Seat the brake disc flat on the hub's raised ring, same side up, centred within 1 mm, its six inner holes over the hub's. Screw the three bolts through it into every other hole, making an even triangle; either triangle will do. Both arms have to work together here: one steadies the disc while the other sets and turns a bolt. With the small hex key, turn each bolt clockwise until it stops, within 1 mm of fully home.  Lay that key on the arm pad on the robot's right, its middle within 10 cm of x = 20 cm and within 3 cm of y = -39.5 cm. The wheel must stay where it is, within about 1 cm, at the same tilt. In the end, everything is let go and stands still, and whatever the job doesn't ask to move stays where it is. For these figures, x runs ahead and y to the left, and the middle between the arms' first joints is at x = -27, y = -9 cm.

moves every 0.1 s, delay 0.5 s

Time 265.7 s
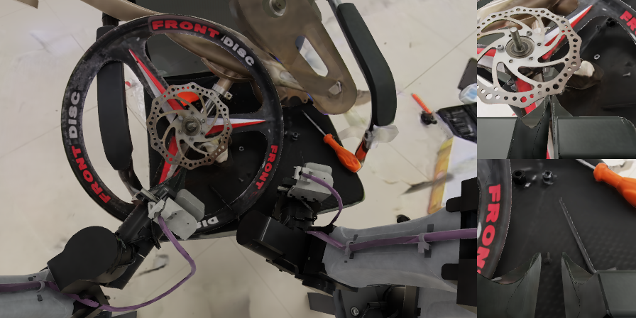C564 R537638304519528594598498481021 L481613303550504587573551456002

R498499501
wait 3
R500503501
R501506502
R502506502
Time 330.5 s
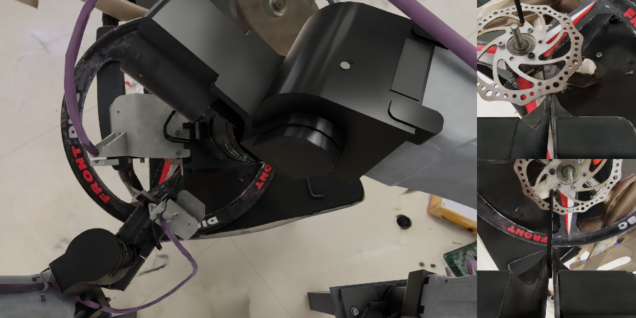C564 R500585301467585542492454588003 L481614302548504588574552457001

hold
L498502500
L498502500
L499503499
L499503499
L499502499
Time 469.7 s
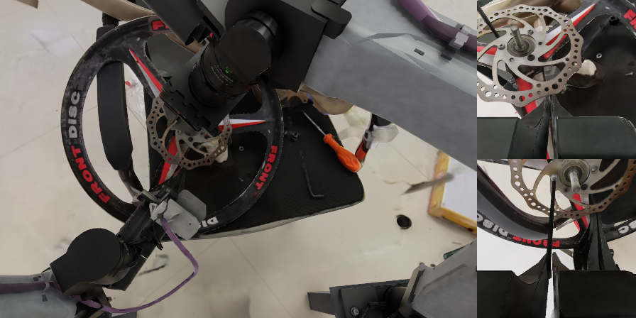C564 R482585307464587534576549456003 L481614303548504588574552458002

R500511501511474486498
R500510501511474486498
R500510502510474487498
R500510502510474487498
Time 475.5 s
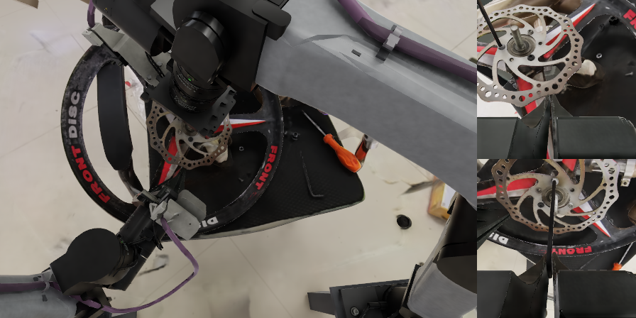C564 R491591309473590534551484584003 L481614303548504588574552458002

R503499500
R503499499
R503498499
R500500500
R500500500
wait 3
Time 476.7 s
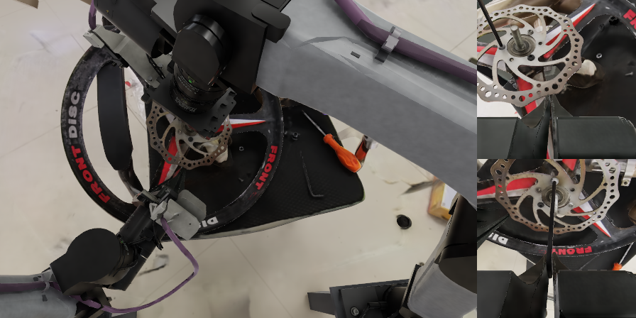C564 R491592309473590534551483584003 L481614303548504588574552458002

R497501497496513505498
R495503496494519507498
R494503495493522509498
R500500500500500500498
R500500500500500500498
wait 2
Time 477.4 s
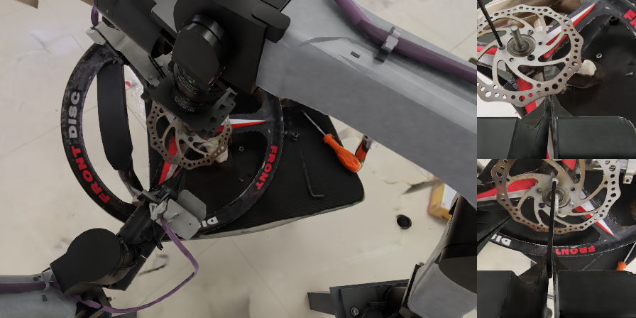C564 R491592309473590534557486581003 L481614303548504588574552458002

hold
R499500499498506502498
R497502498497511504498
R495503498496515506498
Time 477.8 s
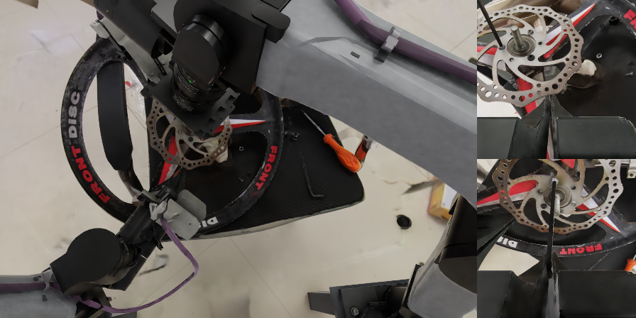C564 R490592308473590534560488579003 L481614303548504588574552458002

R500500500500500500498
R500500500500500500498
hold
hold
hold
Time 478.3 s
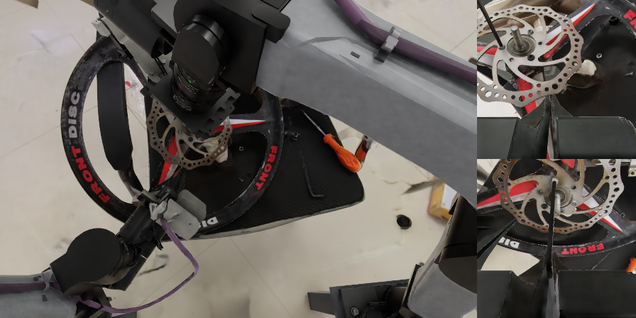C564 R490592308473590534564490576003 L481614303548504588574552458002

R499500500499503501498
R498502500499505502498
R497503500498506503498
R497504500498508503498
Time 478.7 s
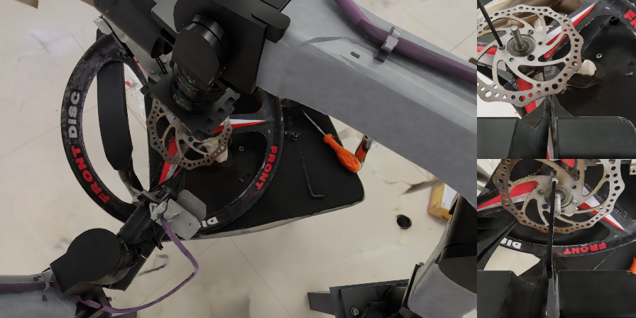C564 R490592308473590534564490576003 L481614303548504588574552458002

R497504500498507503498
R497504500498506502498
R498504500498505502498
R498503500499504502498
R500500500500500500498
hold
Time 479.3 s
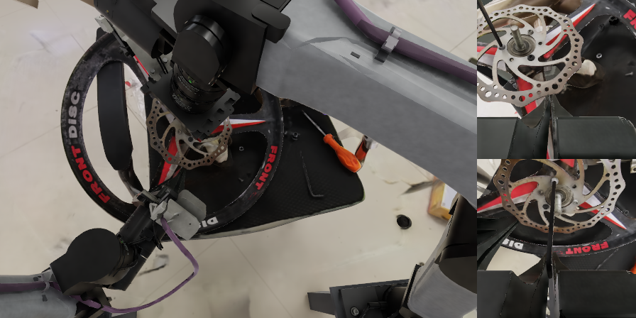C564 R490592308473590534566491574003 L481614303548504588574552458002

hold
hold
hold
hold
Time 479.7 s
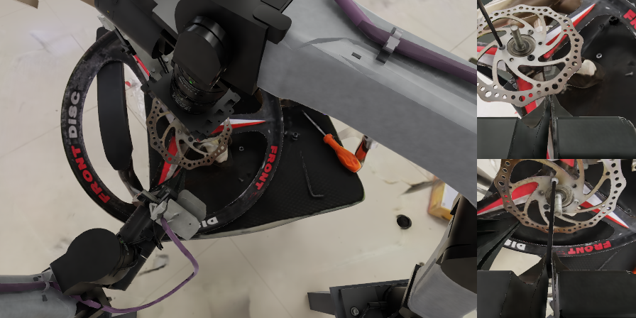C564 R490592308473590534568492573003 L481614303548504588574552458002

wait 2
R501500502502493497498
R503499504505485494498
R503499504505485494498
R502498504504488496498
R502495503504491498498
R502491502504492499498
R502491501503494500498
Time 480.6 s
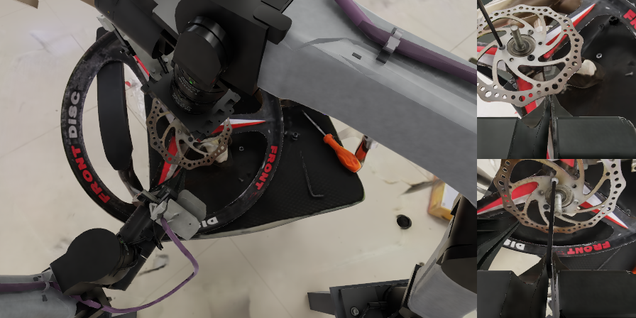C564 R490592308473590534564490576003 L481614303548504588574552458002

R502491501503496500498
R501491501502497501498
R501491500502497501498
R501491500502497501498
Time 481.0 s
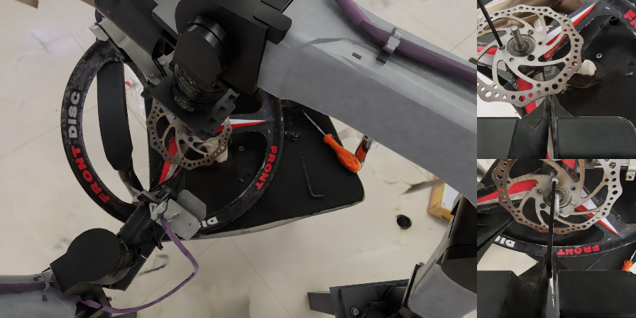C564 R491592309473590534557486581003 L481614303548504588574552458002

R501491500502497501498
R501491500502498501498
R501492500
R501492500
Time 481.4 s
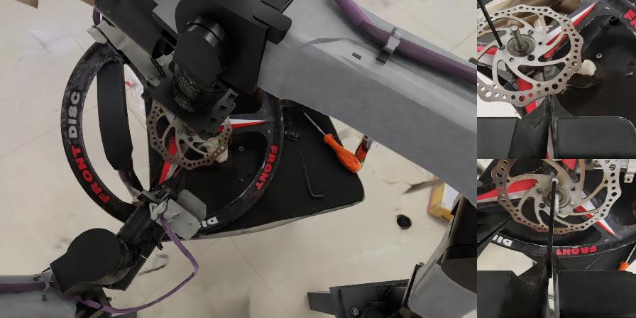C564 R491592309473590534556486582003 L481614303548504588574552458002

R501492500
R500492500
R500494500
hold
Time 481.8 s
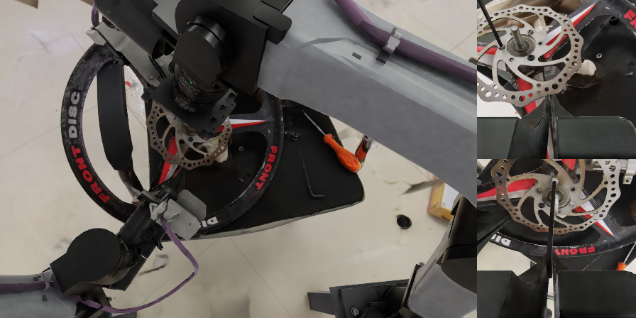C564 R491592309473590534554485583003 L481614303548504588574552458002

R499502501
R499502501
R499502501
R498502501
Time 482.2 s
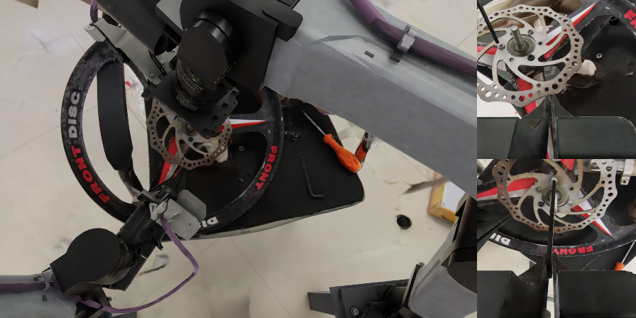C564 R491590309471589535554484583003 L481614303548504588574552458002

R499502501
R499502501
R499502501
R499502501
R499502501
R499503501
R500504500
R500504500
R509502503502495496498
R518500507504490494498
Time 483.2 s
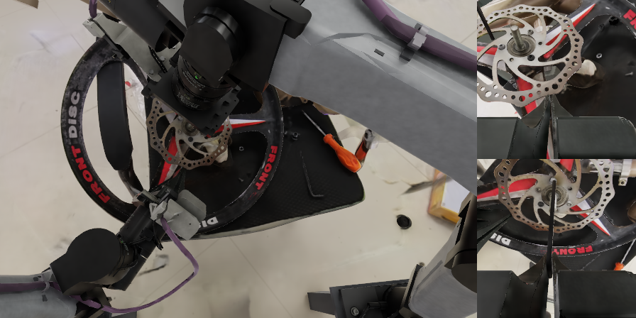C564 R491589309471589536554484583003 L481614303548504588574552458002

R517500506503491494498
R522501508504489493498
R522499507506488494498
R521498505505489495498
R519497503505489495498
R518498502505490495498
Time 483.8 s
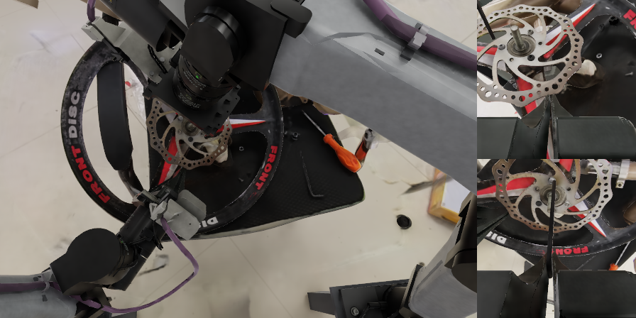C564 R493590310472589535548481586003 L481614303548504588574552458002

R517500501505490495498
R516500502504492496498
R513501501504493496498
R511503499504494497498
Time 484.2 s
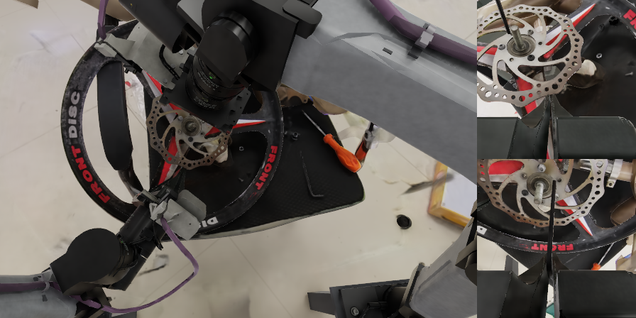C564 R497591312473590536537475590003 L481614303548504588574552458002

R510504497504493497498
R509503496503495497498
R508499496503496498498
R506497497
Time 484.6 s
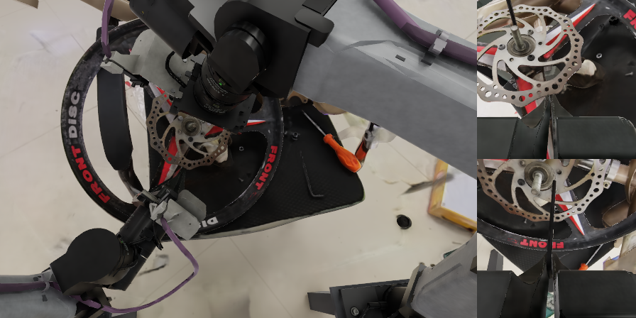C564 R499592313474590536527471592003 L481614303548504588574552458002

R507497497
R507497497
R506497496
R505497497
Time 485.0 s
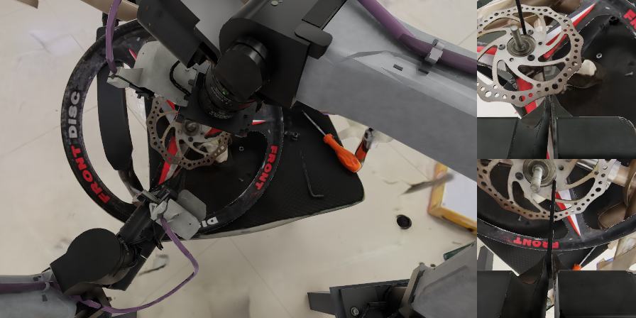C564 R500594313475590537522468592003 L481614303548504588574552458002

R503499498
R502501499
hold
hold
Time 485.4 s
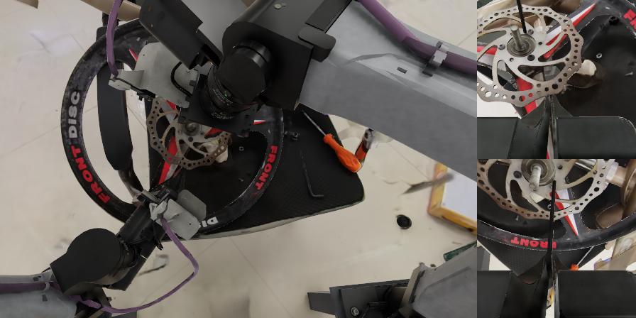C564 R501593313475589538521467592003 L481614303548504588574552458002

hold
hold
hold
hold
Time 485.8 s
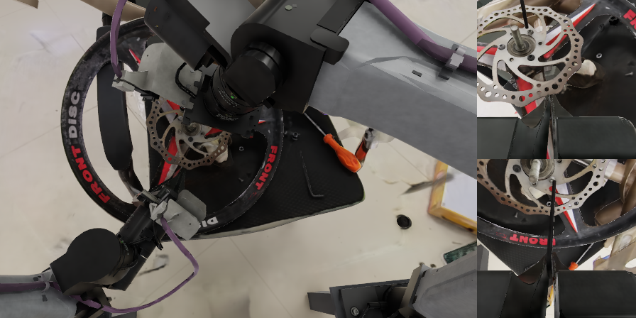C564 R502593312475589538521467592003 L481614303548504588574552458002

hold
R498501499
R497503498499499500498
R497503498
R497503498
R497503499
R497503499
R497503498
R497503498
R497503499
R498502500
R499502500
R499502500
R499502501
R499502501
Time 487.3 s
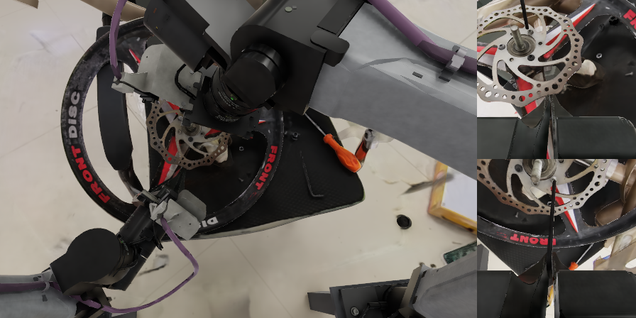C564 R502593312475589538520466592003 L481614303548504588574552458002

R499502500
R499502500
R499502501
R499502500
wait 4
R500500502
R501500503500501500498
R501500502
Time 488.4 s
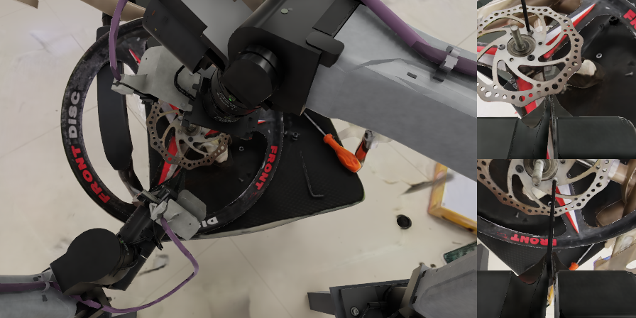C564 R502594312475589538520467592003 L481614303548504588574552458002

R501500502
R501499502
R502498502
R501498502
R501498502
R501498501
R500498501
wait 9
R501501500
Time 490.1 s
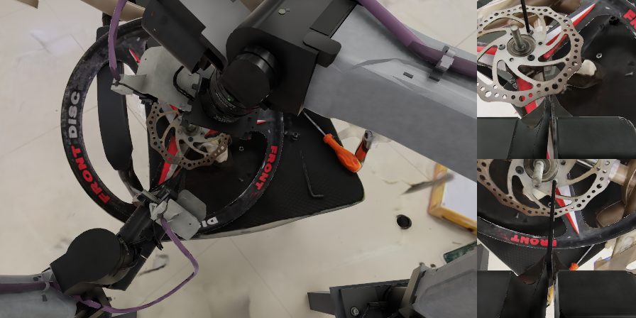C564 R502594312475589538520467592003 L481614303548504588574552458002

R502501501
hold
hold
R502501500
R502501500
R502501500
R502501500
hold
hold
R502501500
R502501500
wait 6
R502499501
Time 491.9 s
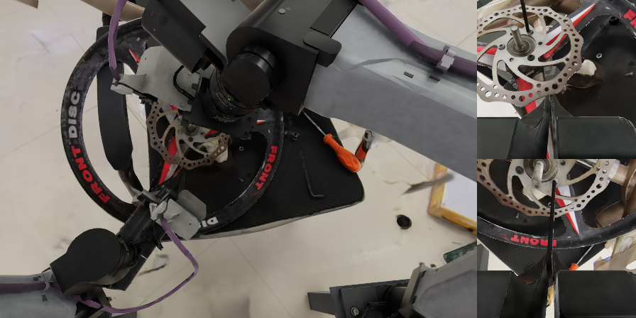C564 R502594312475589537520467592003 L481614303548504588574552458002

R502499501
R502499501
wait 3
R500500500
R500501501
R500503501
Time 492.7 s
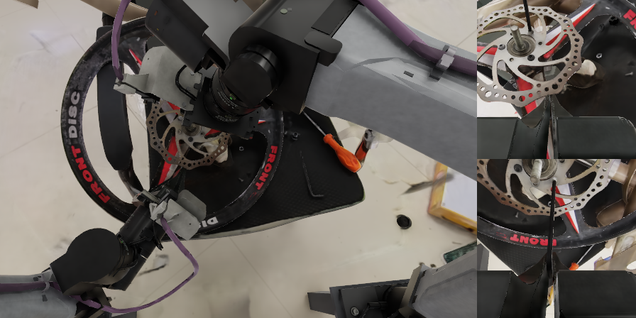C564 R502595313475589537520467592003 L481614303548504588574552458002

R500500500
hold
hold
hold
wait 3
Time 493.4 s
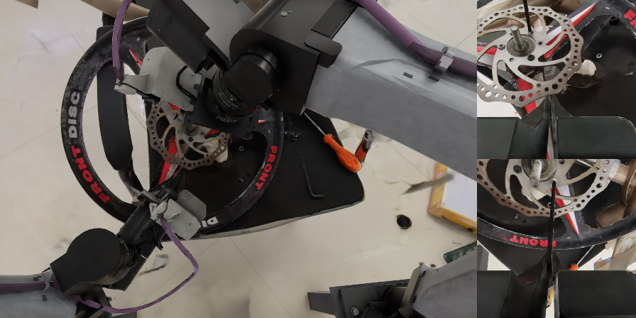C564 R502595313475589537520467592003 L481614303548504588574552458002

hold
R499501498498507503498
R498503497496513506498
R497503495495519508498
R496504494494522510498
R495505495493524511498
R494507495493525511498
R493507495493525511498
R493506495492525511498
R493506496492525511498
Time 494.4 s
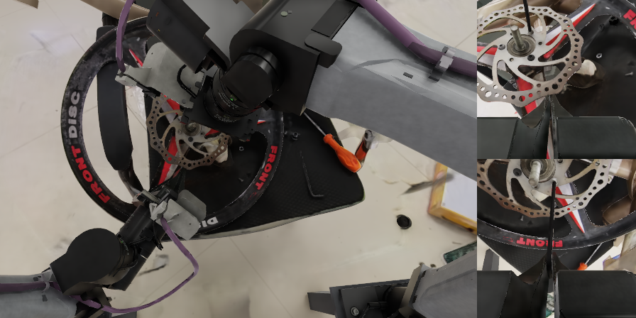C564 R502595312475589537533472590003 L481614303548504588574552458002

R492506496492525511498
R491507497493526511498
R491506497493526510498
R491506498492526510498
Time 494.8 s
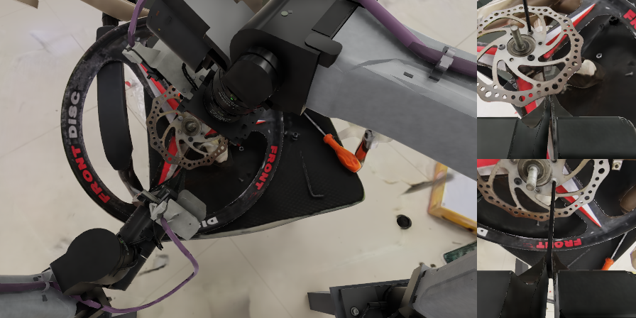C564 R500596310474589537555482582003 L481614303548504588574552458002

R490506498493526510498
R490507500493525510498
R489507500493525510498
R489508501492526510498
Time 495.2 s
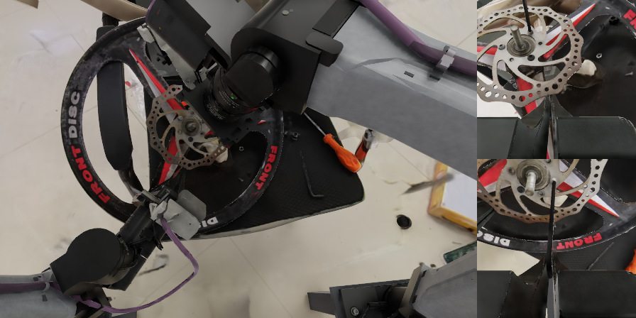C564 R499596308474589537573493568003 L481614303548504588574552458002

R489508502492526510498
R489508502492526510498
R489507502492526510498
R489507503492526510498
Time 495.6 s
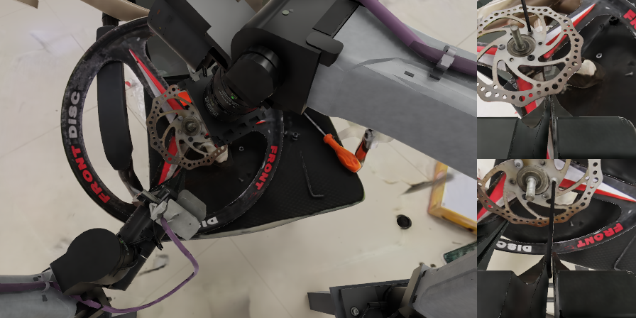C564 R497596307473589538587505550003 L481614303548504588574552458002

R489506503492526510498
R489506504492526510498
R489506504492526510498
R489506505492525510498
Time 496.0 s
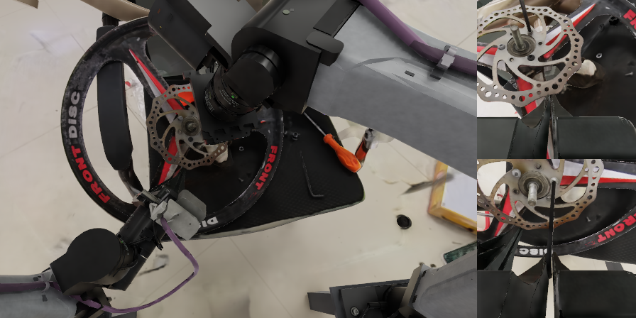C564 R495596306473589538595517528003 L481614303548504588574552458002

R489506505492525509498
R500500500500500500498
R500500500500500500498
hold
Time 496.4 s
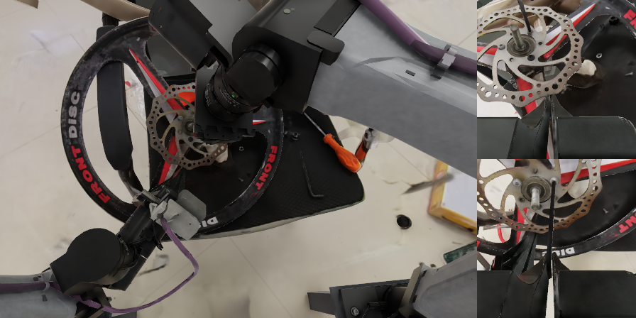C564 R492595306473588538596527504003 L481614303548504588574552458002

hold
hold
R499500500499503501498
R498501501498505502498
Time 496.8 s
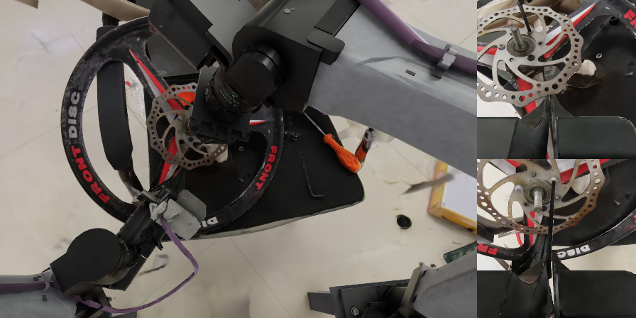C564 R491595306473588538595531496003 L481614303548504588574552458002

R497502502498507503498
R496502502497509504498
R496503502497508503498
R497503502498507503498
R497503502498505502498
R498503502499505502498
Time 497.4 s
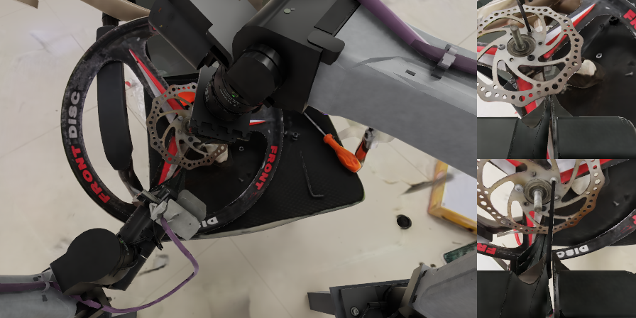C564 R491595306473588538595531494003 L481614303548504588574552458002

R500500500500500500498
hold
hold
hold
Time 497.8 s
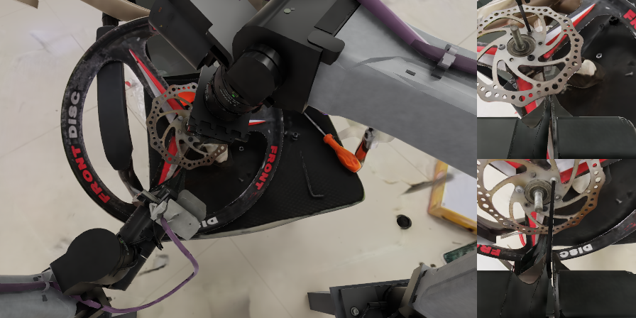C564 R491594306473588538594533491003 L481614303548504588574552458002

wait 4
R502501500502493497498
R505502500504485494498
R505501500505485494498
R504500500504488495498
R504496500504491497498
R503492499504493498498
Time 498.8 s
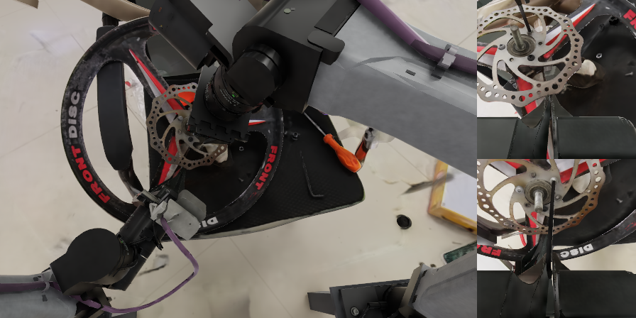C564 R491594306473588538594533491003 L481614303548504588574552458002

R503492499504494499498
R502492500503496500498
R502492500503497500498
R502492500503497500498
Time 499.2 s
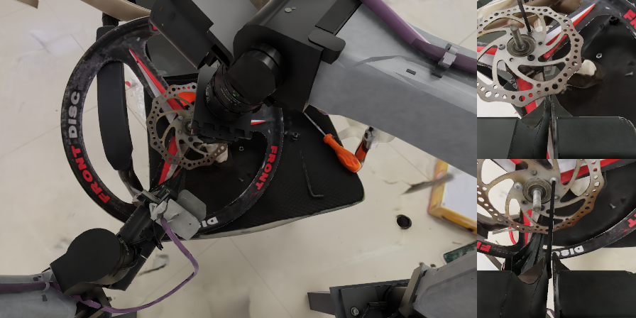C564 R492595306473589538596529502003 L481614303548504588574552458002

R502492500503498500498
R502492500503498501498
R501492500502498501498
R501494500
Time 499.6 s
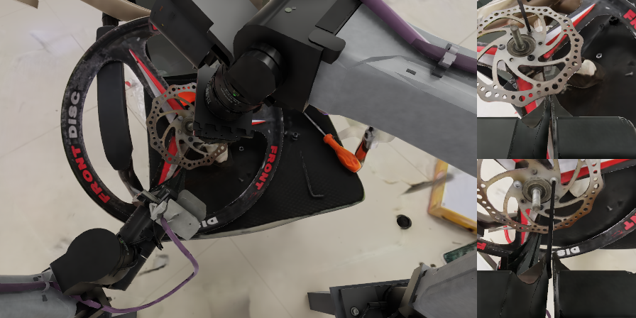C564 R492595306473589538596527505003 L481614303548504588574552458002

hold
hold
R499502501
R499502501
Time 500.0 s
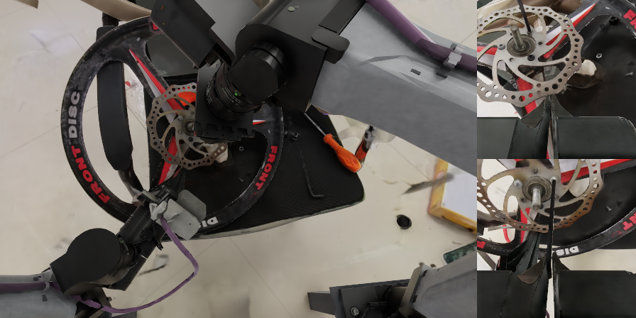C564 R493593306471588538596528507003 L481614303548504588574552458002

hold
hold
hold
hold
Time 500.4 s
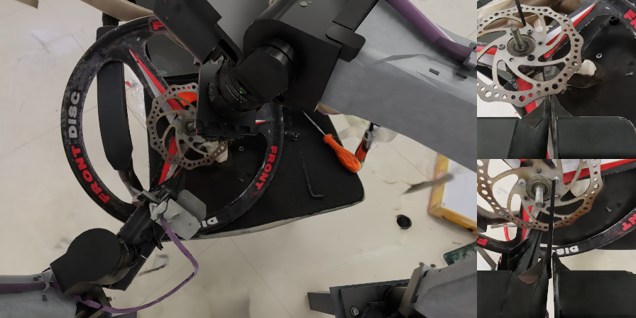C564 R493592306471587539596528508003 L481614303548504588574552458002

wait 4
R504488495501500500498 L499500497
R509475490502500501498 L498500495
R509471490 L498500494
R515465501505500506498 L497500493
R523463511506500507498 L496499493500501500500
R532464516506500507498 L495499492
R535471518506499506498 L496499492
R534477516506497505498 L497499492
R532484514505496503498 L497498492
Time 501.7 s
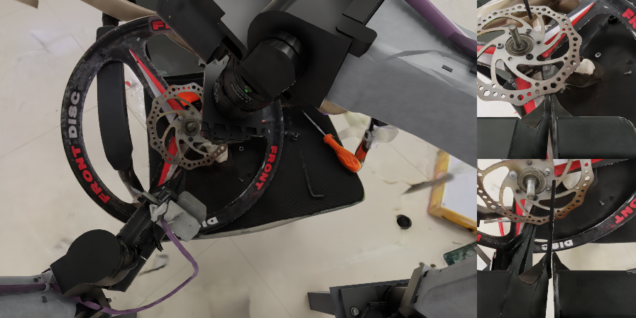C564 R496590304473588538596527508003 L481614302548504588573553457002

R533490513504496502498 L497497492
R533493513505495502498 L496499492
R533494512505495502498 L496498493
R533494512506495502498 L496499494
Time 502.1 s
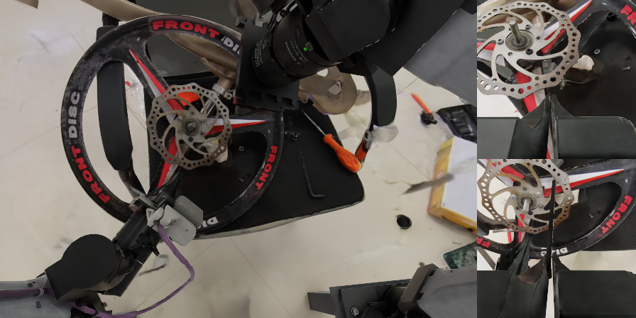C564 R507579313468583546594533506003 L480614300549504587573553456002

R532495513506495502498 L497499494
R531496512506495501498 L497499494
R531498512506494501498 L497500495
R531500513507494500498 L496501496
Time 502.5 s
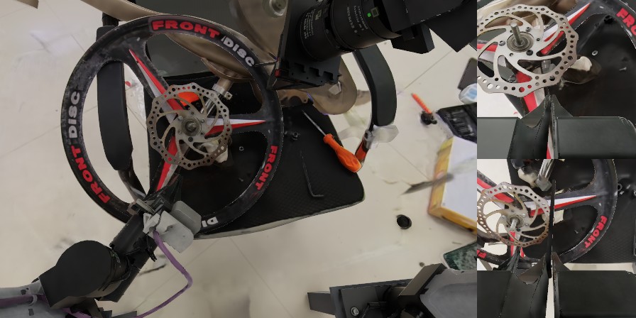C564 R519577322467579552594534507003 L480613298549503587573552456002

R530500512507494500498 L497501496
R529502511508494499498 L497502496
R529503512508494499498 L497502497
R529504511508495499498 L497501498
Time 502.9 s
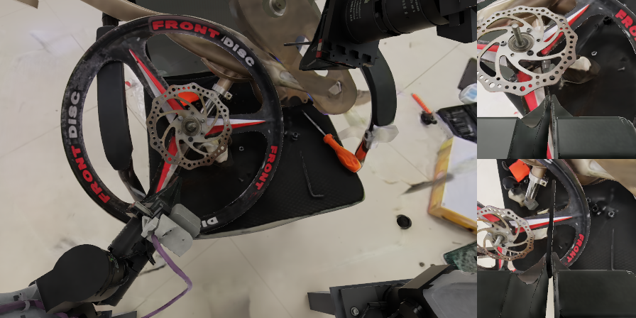C564 R531575330467574558593535509003 L480612298549503587573552456002

R529506512508495498498
R528508512509495497498
R527508511508495497498
R525509509508495497498
